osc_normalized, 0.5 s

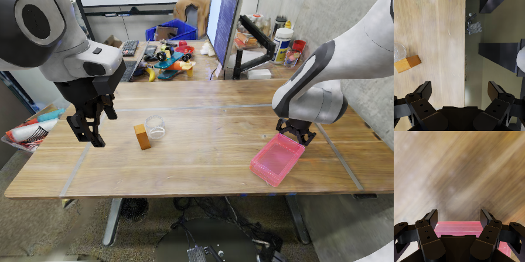R 503 -349 24, 0 1 -100, -73 -69 0, 65. L 328 246 302, 0 -2 -100, -100 2 0, 85. Camera 16 29 617, 69 0 -72, -2 -100 -2

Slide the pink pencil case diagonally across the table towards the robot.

[-0.073, 0.076, 0.003, 0.000, 0.000, 0.000, -0.53, 0.000, 0.000, 0.000, 0.000, 0.000, 0.000, -1.00]
